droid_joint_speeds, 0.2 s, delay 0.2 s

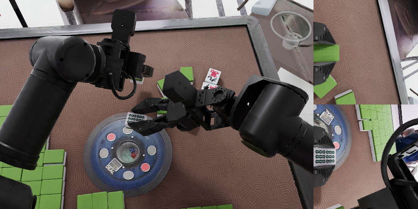R joints -47 -36 57 -99 -38 37 31, 504 57 71, 20 77 -60, 97 -25 0, 35. L joints -63 13 -41 -63 77 70 40, 651 47 72, 48 -15 -86, -29 -96 0, 35. Camera 161 28 752, 49 -3 -87, -7 -100 0

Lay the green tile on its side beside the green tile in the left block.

[0.00, 0.00, 0.00, 0.00, 0.00, 0.00, 0.00, 1.00, -0.06, 0.16, -0.11, -0.15, -0.05, 0.14, -0.34, 1.00]
